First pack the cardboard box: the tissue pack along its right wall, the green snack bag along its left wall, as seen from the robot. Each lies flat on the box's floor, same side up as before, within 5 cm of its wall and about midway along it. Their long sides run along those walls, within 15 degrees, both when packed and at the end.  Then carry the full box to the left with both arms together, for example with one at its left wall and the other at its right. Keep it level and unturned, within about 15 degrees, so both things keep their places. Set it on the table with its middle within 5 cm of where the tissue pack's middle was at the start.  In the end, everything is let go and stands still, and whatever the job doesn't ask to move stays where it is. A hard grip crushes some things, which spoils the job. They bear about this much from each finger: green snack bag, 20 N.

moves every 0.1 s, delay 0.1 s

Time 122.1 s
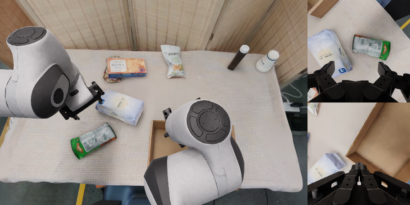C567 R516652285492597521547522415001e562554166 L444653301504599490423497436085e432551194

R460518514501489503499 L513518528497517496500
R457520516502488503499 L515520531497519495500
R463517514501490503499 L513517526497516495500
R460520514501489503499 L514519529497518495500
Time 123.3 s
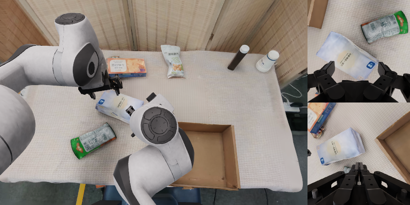C567 R487663294480593530570535438001e554551190 L455665320503599484401501483085e439557220

R460526514502489502499 L520524527497518495500
R458528515503488502499 L521526528496519495500
R463525514503490502499 L518523525496517495500
R461528515503489502499 L519526526496517496500
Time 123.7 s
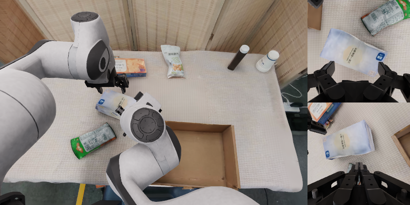C567 R477667298475591532576539448001e549552199 L459671327502598482400503502085e442561229

R460528515503489501499 L519526526496518495500
R463526515503489501499 L517524523496517496500
R465526514503490501499 L516523521496515496500
R469524513503491501499 L513521519496513496500
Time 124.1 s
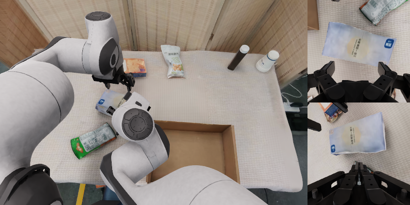C567 R468672301470590533580542457001e544555208 L464677334502598481402505518085e444566237

R473522511502492500499 L511518516496512497500
R477519510502493500499 L509516514496510497500
R480517508502494500499 L507513512496509498500
R483514507502495500499 L505511510497507498500
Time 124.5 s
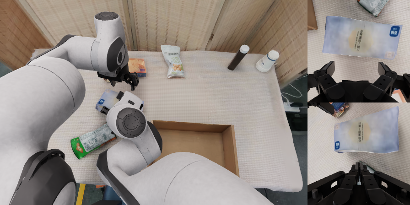C567 R462677303468589533582544463001e541557214 L468681338501598480404507528085e446570242

R485514506501496500499 L503510508497507498500
R486514506501496500499 L502510507497506498500
R487514507501496500499 L502510507497506498500
R487514507502496500499 L503511507497506499500
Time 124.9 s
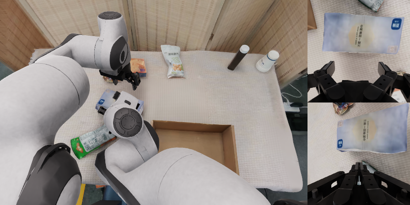C567 R459678304466588533583544466001e539559217 L469683340502598479406508533085e447573245

R489513506501496500499 L502509506497505499500
R491512505 L501508504497504499500
R493511505 L499507503497503499500
R494509504 L498505502497503500500
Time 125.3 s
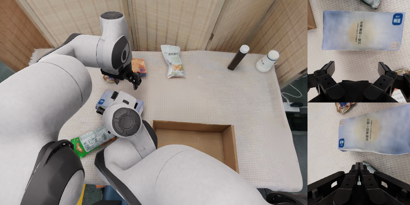C567 R457679305466588533584545468001e538560219 L470684341502598479407509535085e447574246

R494509504 L498505501497503500500
R495509503 L499505501497503500500
R495509503 L499505501498502500500
R495509503 L498506501498502500500
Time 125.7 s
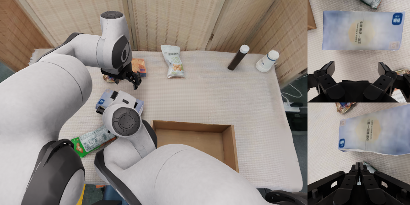C567 R457679305466588533584545469001e538560219 L470684341502598478407509535085e447574247

R495509503 L498506501498502500500
R495509503 L498506501498502500500
R495508503 L498506501498502500500
R496506502 L498506501498502500500
R498504502 L498505502
L499504502
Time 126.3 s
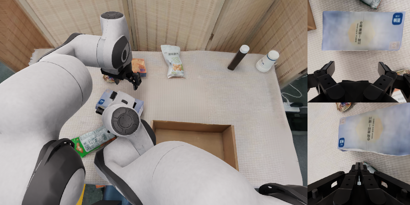C567 R456682305465588533584545470001e537561221 L470685341502597477407510536085e447575247

R501498501 L499502502
R502497500
R502497500
R502497500 L499498500
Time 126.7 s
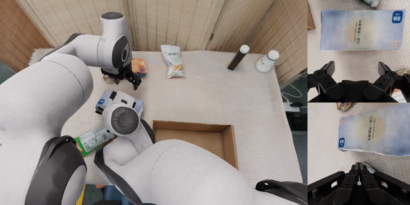C567 R455682306465588533584545470001e537561222 L470686341502597477407510536085e447576248

R502497499
R502497499
R502498499
R502498499
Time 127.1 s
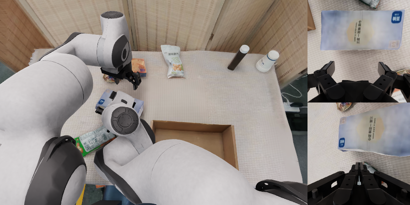C567 R455682306465588533584545470001e537562222 L470685341502597476408510537085e447576248

R503498499
R503498499
R503498499
R503498499
R501502499 L499505499
R500506499 L498509499
R499518498 L496521499
R497529498 L494531499500499500500
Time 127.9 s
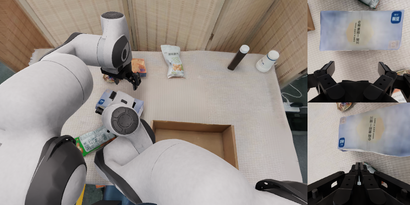C567 R455683306465588533584545470001e536562222 L470686341501597476408510537085e447577249

R498539498500500500499 L495540500
R498545499 L496546500
R499540502 L497542496
R500533506 L498534493
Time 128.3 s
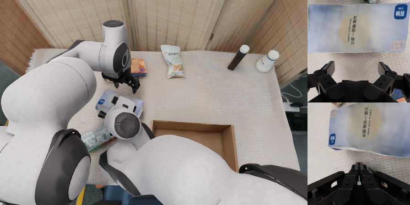C567 R455693305465588532585545472001e533566228 L468697341501597474407510536085e447580252

R501518512 L496520488e491496498
R502507516 L495509484e489489493
R504499518501502501499 L493502482501499499500
R506495519 L492498479500498500500
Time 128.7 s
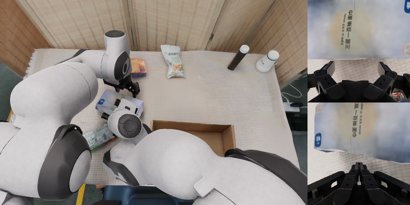C567 R455700307465588532585545471001e530570233 L467705339501596474408511537085e446582254

R507494518502502500499 L492496478499498501500
R507495516 L493494477499499502500
R507493516502502500499 L493492476
R508490517502502500499 L492490476498499502500
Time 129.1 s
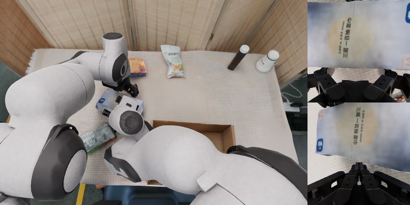C567 R456700310464587533584545471001e531571234 L466705337502596472408512537085e444582254

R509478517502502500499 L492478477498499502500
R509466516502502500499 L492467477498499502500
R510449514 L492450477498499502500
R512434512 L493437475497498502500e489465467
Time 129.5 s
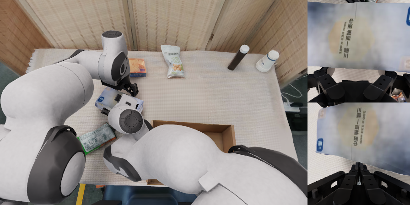C567 R455697311463587533584547471001e532570233 L466702337501596474408511537085e444580252

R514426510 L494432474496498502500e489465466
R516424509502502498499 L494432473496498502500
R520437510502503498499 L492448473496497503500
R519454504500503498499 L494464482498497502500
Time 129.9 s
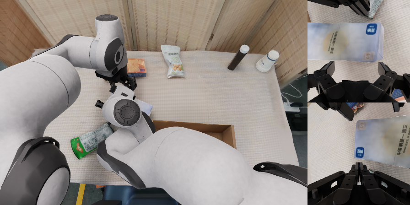C567 R455679314463586535583548472001e538564227 L465683335501596472408512538085e442573246

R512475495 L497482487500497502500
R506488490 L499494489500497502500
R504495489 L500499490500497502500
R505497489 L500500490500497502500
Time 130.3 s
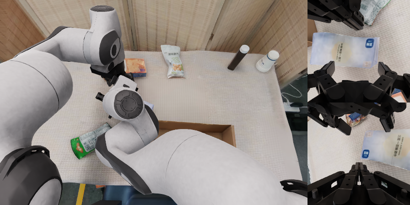C567 R457671316464586537583547472001e541560222 L464676333500596471408512538085e441570243

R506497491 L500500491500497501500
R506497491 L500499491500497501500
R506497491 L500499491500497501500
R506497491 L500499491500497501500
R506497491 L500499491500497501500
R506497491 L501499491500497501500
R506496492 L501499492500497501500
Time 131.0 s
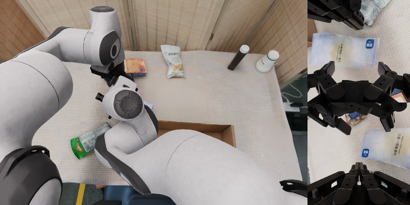C567 R457672316464586536583547471001e541560222 L464677333500596470408512538085e441570243

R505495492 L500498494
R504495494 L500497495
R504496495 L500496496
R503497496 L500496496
